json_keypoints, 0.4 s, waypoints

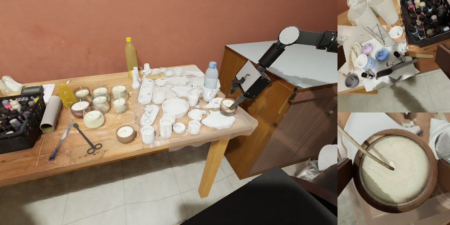R 500 -519 97, 21 35 -91, 86 -50 0, 71. L 537 444 403, 77 0 -64, -33 -86 -40, 74. Base. Head -27 40. Camera 122 -27 505, 68 -35 -64, -45 -89 0
{"right": {"points": [475.2, -560.8, 206.2, 461.0, -496.1, 96.4, 539.2, -541.7, 96.7]}, "left": {"points": [445.1, 443.3, 480.3, 521.6, 403.5, 384.6, 552.4, 484.2, 421.8]}, "base": [0.0, 0.0, 0.000], "head": [-0.470, 0.697]}

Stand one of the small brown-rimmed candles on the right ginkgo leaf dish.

{"right": {"points": [472.3, -566.0, 193.2, 475.6, -511.7, 83.4, 518.1, -536.5, 83.4]}, "left": {"points": [445.1, 443.5, 480.5, 521.7, 403.7, 384.8, 552.4, 484.3, 422.0]}, "base": [0.0, 0.0, -0.001], "head": [-0.468, 0.697]}
